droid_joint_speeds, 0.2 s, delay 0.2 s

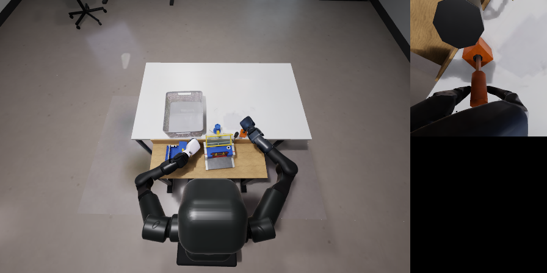R joints -62 -46 59 12 -47 5 38, 578 -274 123, 20 -28 -94, 82 58 0, 21, tips -17 97 165, -18 137 178, -22 93 113, -40 97 114, -58 100 109. L joints -41 33 -54 -11 82 -4 -34, 475 96 37, 53 31 -79, 51 -86 0, 36, tips -11 106 156, -12 166 164, 3 107 105, 22 112 108, 41 115 108. Camera 80 18 1116, 40 -1 -92, 0 -100 1

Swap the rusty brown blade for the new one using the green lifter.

[0.00, 0.00, -0.01, 0.00, -0.01, -0.01, 0.01, 1.00, 0.000, 0.000, 0.000, 0.000, 0.000, 0.000, 0.000, 0.000, 0.000, 0.000, 0.000, 0.000, 0.000, 0.000, 0.000, 0.01, 0.00, 0.00, 0.00, 0.01, 0.00, 0.01, 0.47, 0.000, 0.000, 0.000, 0.000, 0.000, 0.000, 0.000, 0.000, 0.000, 0.000, 0.000, 0.000, 0.000, 0.000, 0.000]
